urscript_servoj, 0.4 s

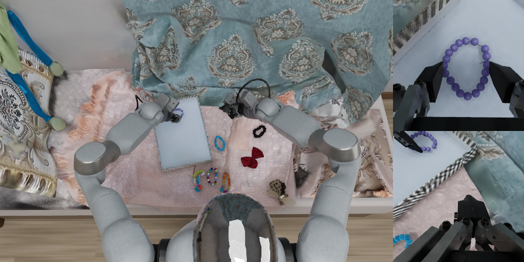R joints 9 63 -80 56 72 -7 -21, 659 -38 86, 39 59 -71, 84 -55 0, 0. L joints -2 -60 69 -55 -73 27 7, 663 168 21, 42 -29 -86, -58 -82 0, 57. Camera -25 53 1427, 39 1 -92, 0 -100 -1
servoj([0.1522, 1.0980, -1.3881, 0.9691, 1.2526, -0.1183, -0.3699]) # right
rq_move(255) # right
servoj([-0.0392, -1.0484, 1.1963, -0.9516, -1.2771, 0.4643, 0.1222]) # left
rq_move(107) # left

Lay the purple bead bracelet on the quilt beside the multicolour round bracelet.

servoj([-0.0479, -1.0308, 1.1930, -0.9885, -1.2839, 0.4781, 0.1051]) # left
rq_move(213) # left
